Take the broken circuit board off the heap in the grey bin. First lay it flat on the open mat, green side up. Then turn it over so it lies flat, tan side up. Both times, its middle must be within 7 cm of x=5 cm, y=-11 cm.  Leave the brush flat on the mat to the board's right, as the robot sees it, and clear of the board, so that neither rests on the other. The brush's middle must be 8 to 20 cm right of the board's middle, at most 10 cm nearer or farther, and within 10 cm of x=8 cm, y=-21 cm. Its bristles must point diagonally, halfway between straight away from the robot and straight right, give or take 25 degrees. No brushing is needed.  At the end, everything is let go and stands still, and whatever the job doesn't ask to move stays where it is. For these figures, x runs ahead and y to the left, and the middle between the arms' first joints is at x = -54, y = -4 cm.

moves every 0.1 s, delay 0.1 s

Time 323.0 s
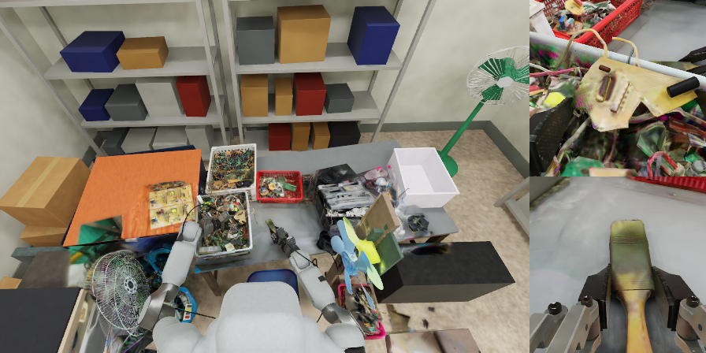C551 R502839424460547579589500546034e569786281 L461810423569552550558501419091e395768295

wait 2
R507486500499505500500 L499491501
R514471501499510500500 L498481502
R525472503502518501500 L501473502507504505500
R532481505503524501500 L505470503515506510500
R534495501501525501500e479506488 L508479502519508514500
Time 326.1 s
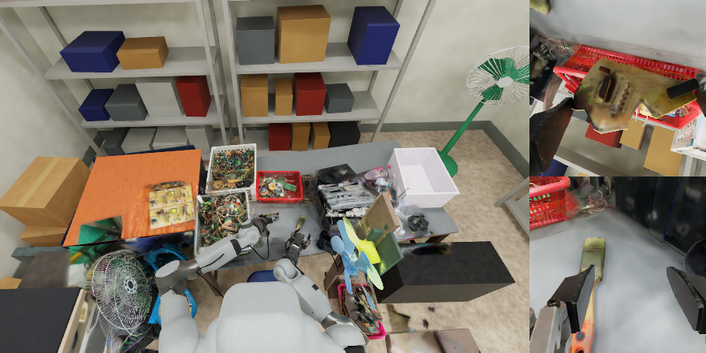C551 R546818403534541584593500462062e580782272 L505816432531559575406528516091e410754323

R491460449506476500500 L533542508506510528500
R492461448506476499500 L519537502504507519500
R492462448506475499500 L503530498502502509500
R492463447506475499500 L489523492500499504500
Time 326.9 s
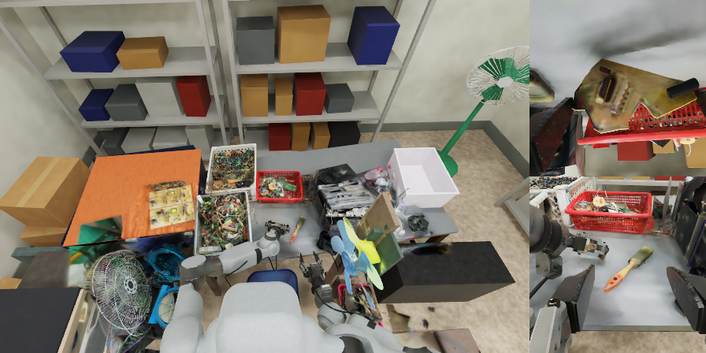C551 R542796369484530594599499517062e624742250 L513832427522561577404500527091e423756327

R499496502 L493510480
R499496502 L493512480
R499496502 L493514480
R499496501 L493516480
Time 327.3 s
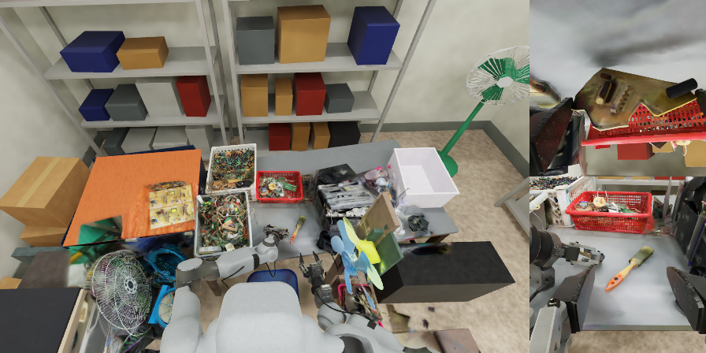C551 R542795369484530594599499517062e624742249 L511834421522560577404500527091e419758325

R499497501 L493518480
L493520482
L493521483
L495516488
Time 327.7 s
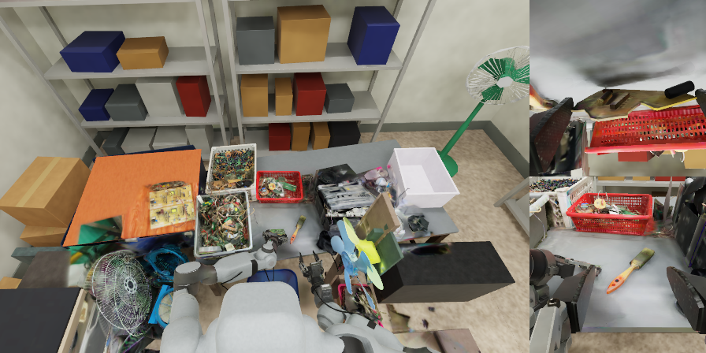C551 R542795369484529594599500517062e624742249 L510839415522560577404501527091e417760323

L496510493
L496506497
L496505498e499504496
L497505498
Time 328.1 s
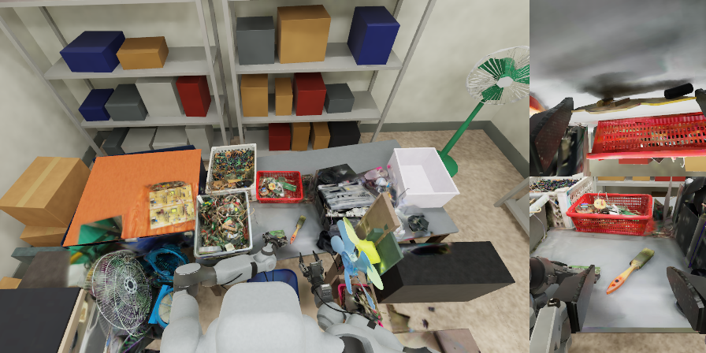C551 R542795369484529594599500517062e624742249 L510840414522561577404500527091e417760322

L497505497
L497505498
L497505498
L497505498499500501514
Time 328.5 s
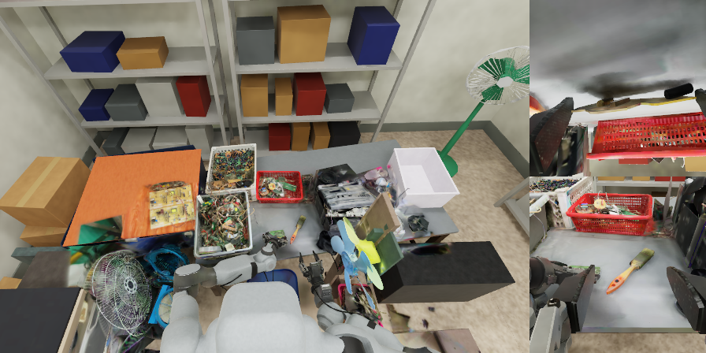C551 R542795369484529594599500517062e624742249 L510840414522561576404500527091e417761321

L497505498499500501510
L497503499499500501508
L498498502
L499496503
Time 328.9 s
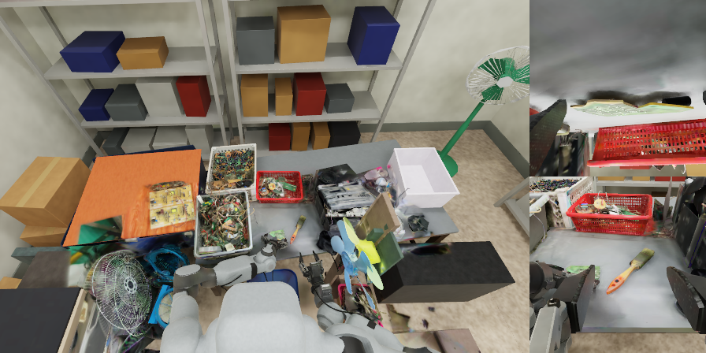C551 R542795369484529594599500517062e624742249 L509843413521562575404500527100e417761321

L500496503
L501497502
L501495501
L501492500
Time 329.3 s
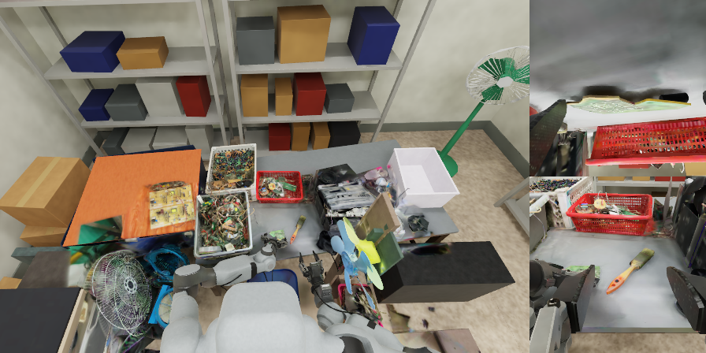C551 R542795369484529594599500517062e624742249 L509842413521562576404499527100e417761321

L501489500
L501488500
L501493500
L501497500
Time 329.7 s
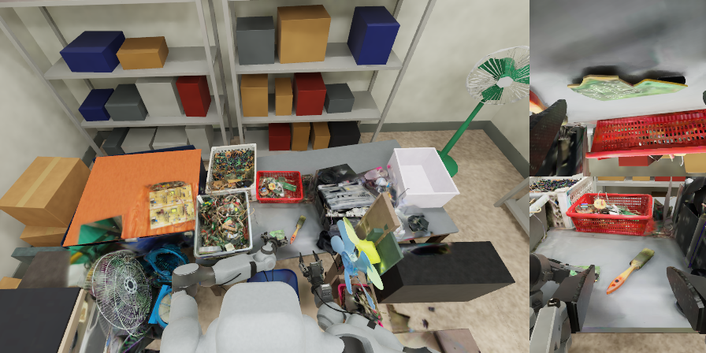C551 R542795369484529594599500517062e624742249 L509838414521562576404500527100e416760321

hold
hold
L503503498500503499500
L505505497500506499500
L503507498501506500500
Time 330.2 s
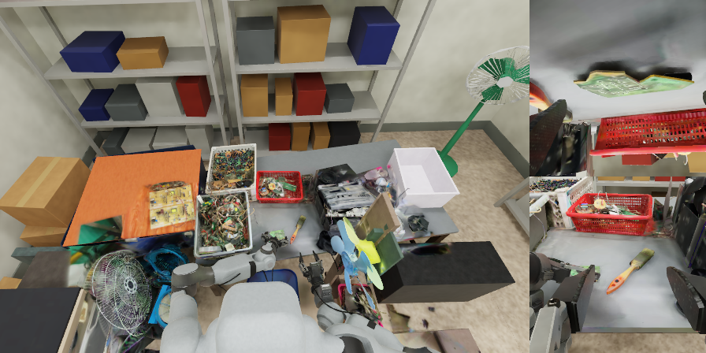C551 R542795369484529594599500517062e624742249 L511839413525562575405501531100e415760321

L501505499501504501500
L499507499
L498507501
L499509501
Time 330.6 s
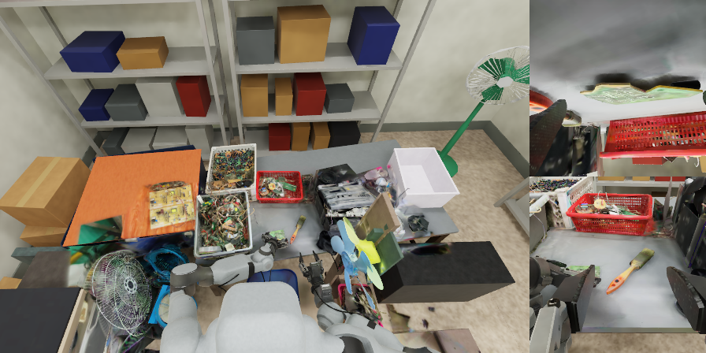C551 R542795369484529594599500517062e624742249 L511840413527561574406500535100e414759321

L500506499
L501504498
L500502498500500500494
L500502498500500500494
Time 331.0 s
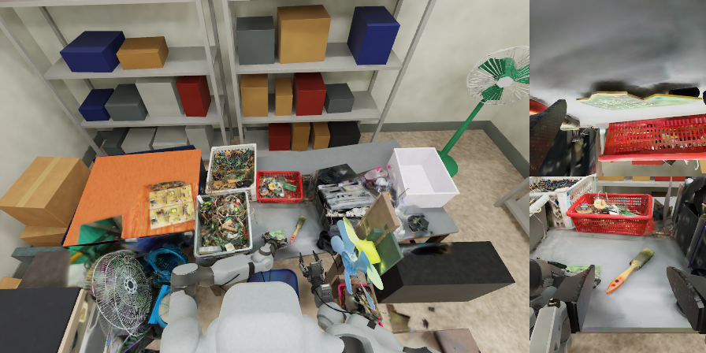C551 R542795369484529594599500517062e624742249 L511841413527561574406500534099e415760321

L501503498499500500488
L501503498499500500488
L501502499500500500488
L500502499500500500488
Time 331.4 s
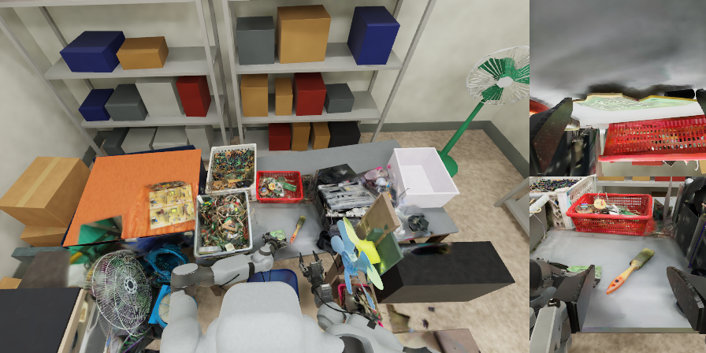C551 R542795369484529594599500517062e624742249 L511841413527561574406500534092e415760321

L500502499500500500494
L500501499500501500494
L500501499500501500494
L500501499500500500504
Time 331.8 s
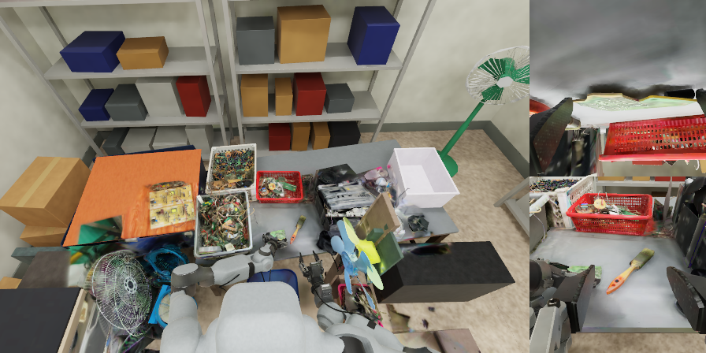C551 R542795369484529594599500517062e624742249 L511841413528561574406500535092e415760321

hold
hold
L500488500498498497500
L500475502497495494500
L501472508496488484500
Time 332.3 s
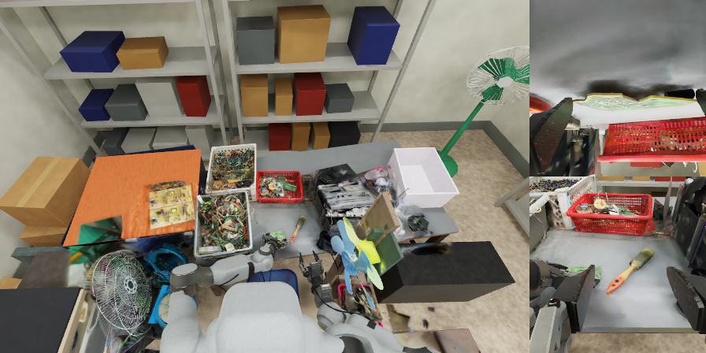C551 R542795369484529594599500517062e624742249 L510839412527563573405504531092e414761320

L504475514495482475500
L501485512493480473500
L501489512492480474500
L501489513492480474500
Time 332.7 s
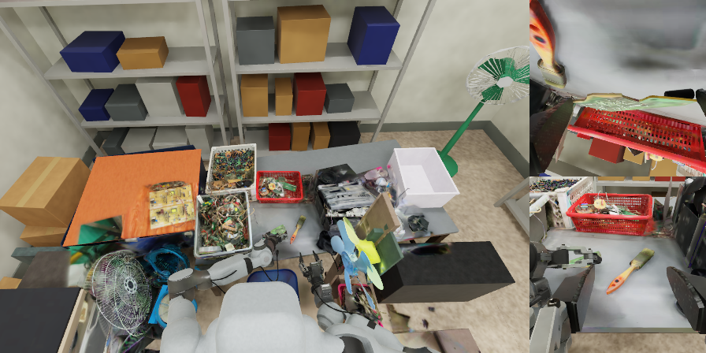C551 R542795369484529594599500517062e624742249 L512833416530560574409541503092e414765315

L501488514492480473500
L499491514492480473500
L499491514493480473500
L499493513493480473500
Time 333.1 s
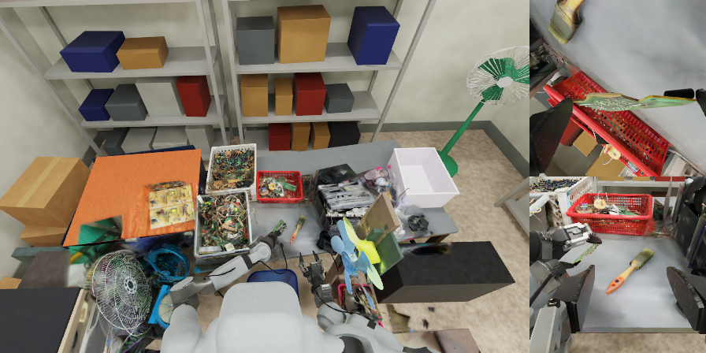C551 R542795369484529594599500517062e624742249 L513829420532557576435571474092e418772308

L498494512492481473500
L498495513492481473500
L497495514493480473500e516512487
L498497512493481473500e517511487
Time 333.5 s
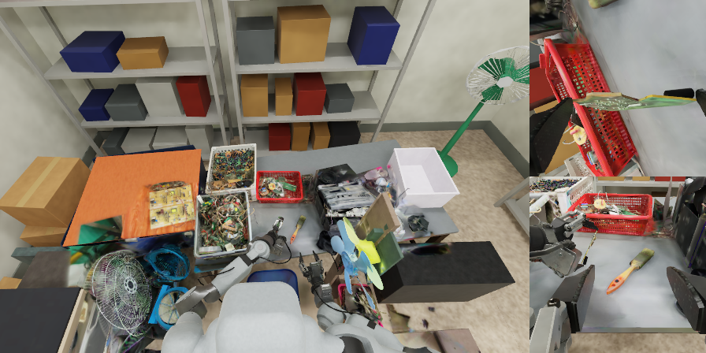C551 R542795369484529594599500517062e624742249 L515827424533553578478585452092e425779301

L497497512493482474500
L496498510492481472500
L496499509492481472500
L495501508493481472500e520508485
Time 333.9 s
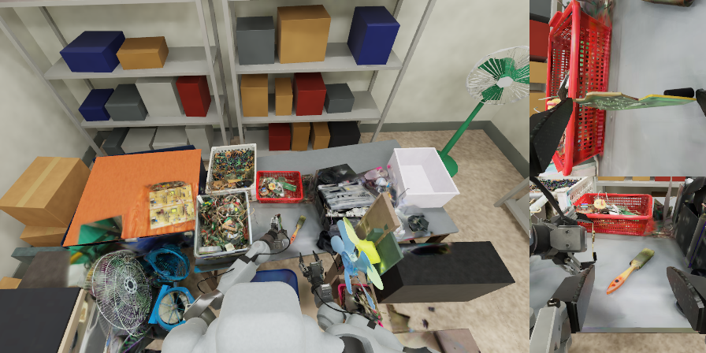C551 R542795369484529594599500517062e624742249 L515826428533548581525578443092e434784294

L495501507493482472500e518506487
L495502505493483473500
L497502503493482472500
L496503502493482471500e508502493
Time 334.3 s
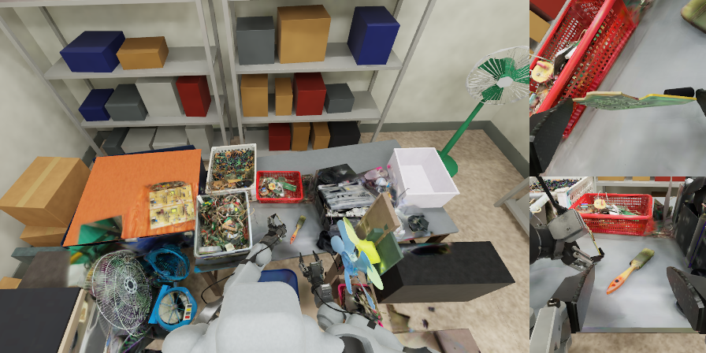C551 R542795369484529594599500517062e624742249 L515826429531543585568552449092e441786288

L495503502494483472500
L496504501495485474500
L499505499494485473500e498499502
L499508498495488479500e496499503
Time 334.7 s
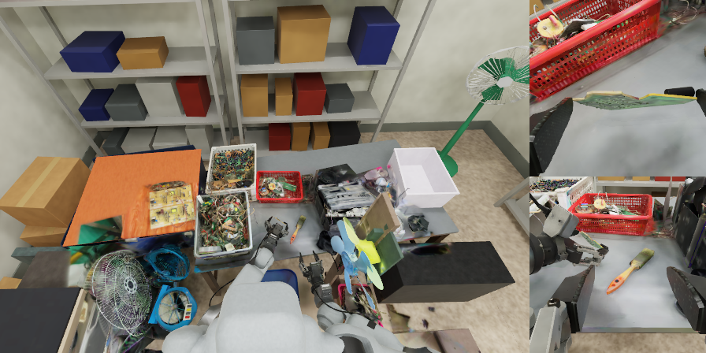C551 R542795369484529594599500517062e624742249 L514828429527538588593511466092e444787286

L498507498498492487500
L495508493499496494500
L495511487e485501497
L493508486e478500500
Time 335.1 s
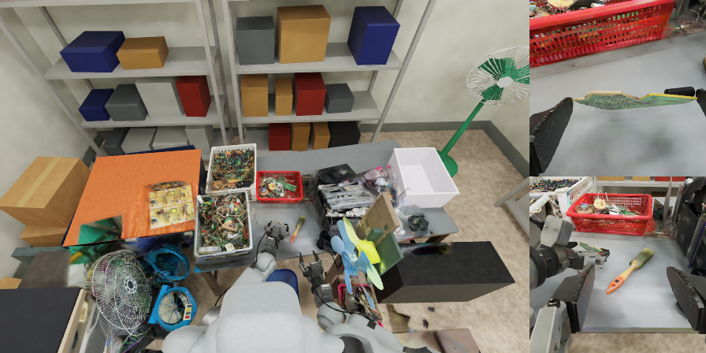C551 R542795369484529594599500517062e624742249 L513832426525538589596498473092e442787285

L495503487
L495504486
L495506484
L494509485e482499499
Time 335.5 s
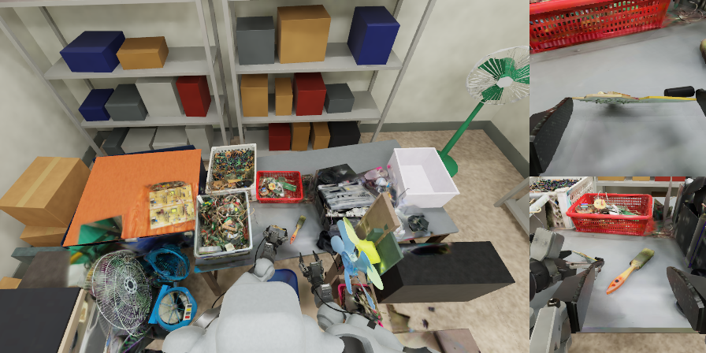C551 R542795369484529594599500517062e624742249 L511835420525538589596500473088e435788283

L495507487501500500504e480497503
L497507490501501501504
L499508491
L500500500500500500504
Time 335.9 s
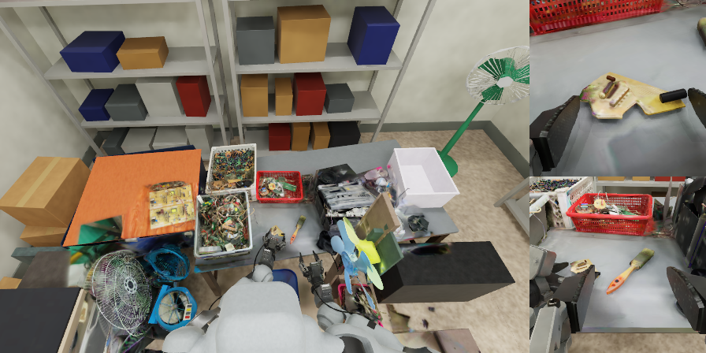C551 R542795369484529594599500517062e624742249 L510839414526537589596499473081e431788282

L500500500500500500504
L500497502
L500498501501500500504
L499498501
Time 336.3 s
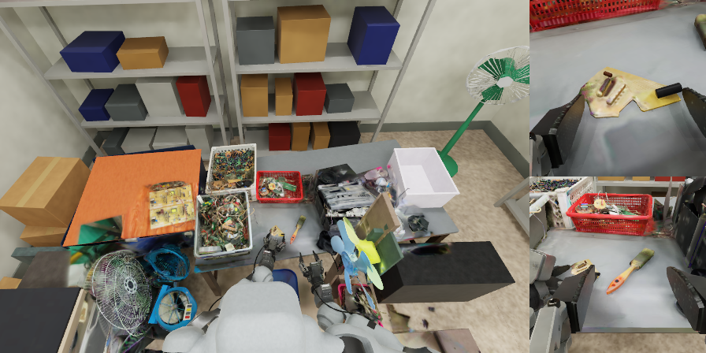C551 R542795369484529594599500517062e624742249 L510839414526537589596499473074e431788281

hold
L499499502
L499499502
L499498502
L499498502
L499498502
L500499501500500500529
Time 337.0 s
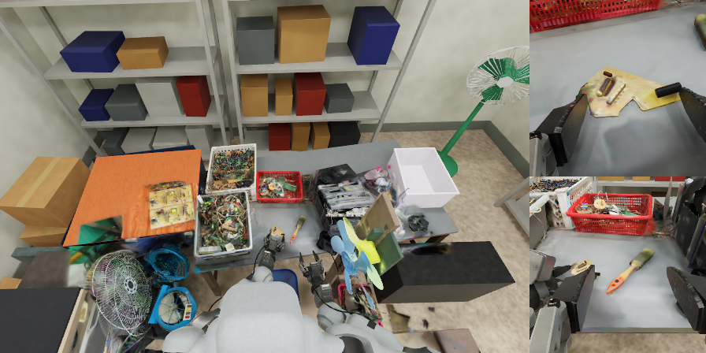C551 R542795369484529594599500517062e624742249 L510839414526537589596499473072e431788281

L500499501500500500529
L500499501500500500520
L500499500500500500505
hold
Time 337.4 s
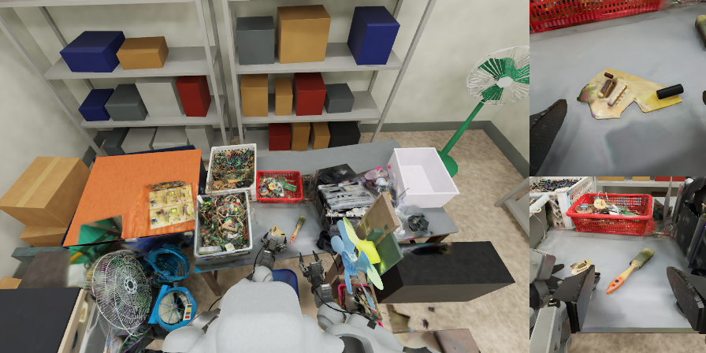C551 R542795369484529594599500517062e624742249 L510839414526537589596500473100e431788281

hold
hold
L499487496
L498473493
L496459482
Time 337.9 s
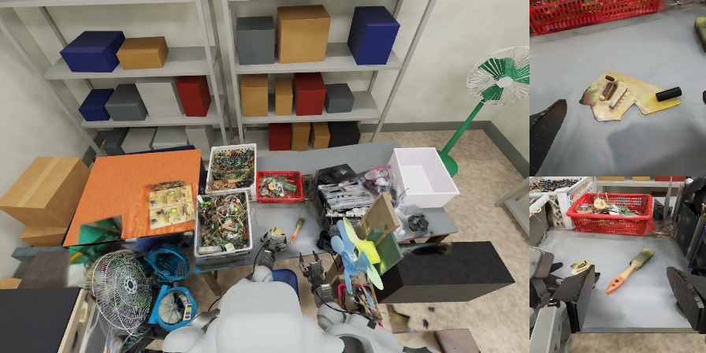C551 R542795369484529594599500517062e624742249 L509834413525538589596500473100e428787279

L493455472e471497484
L493454465e469496481
L495452463
L500470475
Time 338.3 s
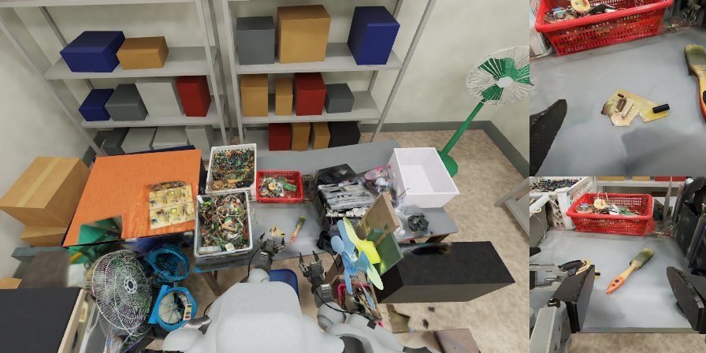C551 R542795369484529594599500517062e624742249 L505816401525538589596501473100e419787274

L502489490
L500501498
L500503499
L500502499
